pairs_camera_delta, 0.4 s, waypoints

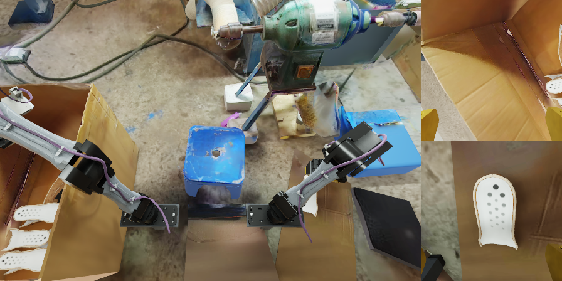R 466 150 1037, -18 46 87, 97 25 7, 93. L -598 -46 680, -51 6 86, 60 74 31, 82. Camera 1137, 0 -47 -88

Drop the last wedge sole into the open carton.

done
